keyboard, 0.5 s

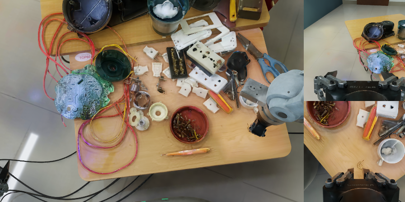R 279 1024 230, 0 100 0, 52 0 86, 21. L -359 825 120, 7 59 80, 99 4 -11, 104. Camera 1073, 0 96 29, 100 0 0

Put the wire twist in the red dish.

R> d5 f2 w2 e2
